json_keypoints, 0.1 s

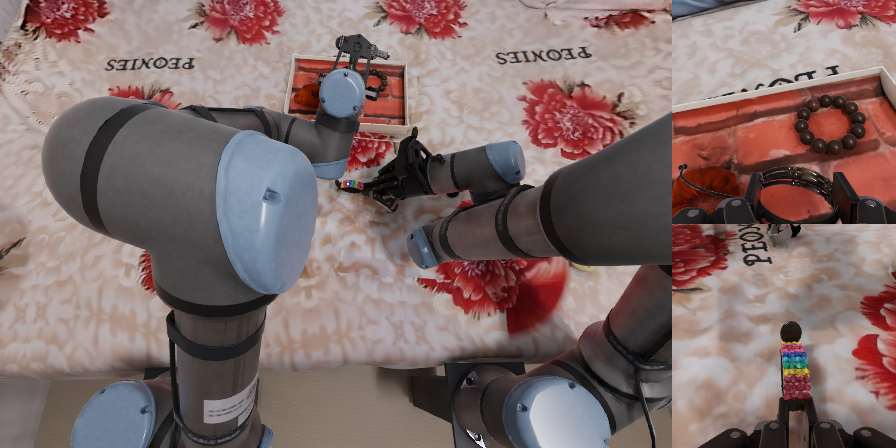R 457 -76 43, 18 74 -64, 97 -24 -1, 13. L 719 -40 101, 74 -9 -67, -24 -96 -13, 52. Camera 72 5 737, 39 -1 -92, -1 -100 1
{"right": {"points": [435.6, -165.8, 119.8, 441.1, -72.4, 42.8, 473.4, -80.5, 42.5]}, "left": {"points": [630.2, -28.9, 181.3, 710.3, -75.2, 96.7, 727.5, -5.4, 105.8]}}

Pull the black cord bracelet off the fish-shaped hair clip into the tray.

{"right": {"points": [435.1, -166.8, 108.1, 447.4, -74.8, 31.3, 466.9, -79.6, 31.4]}, "left": {"points": [658.9, -51.6, 127.7, 744.9, -75.6, 45.9, 747.5, -42.9, 45.6]}}
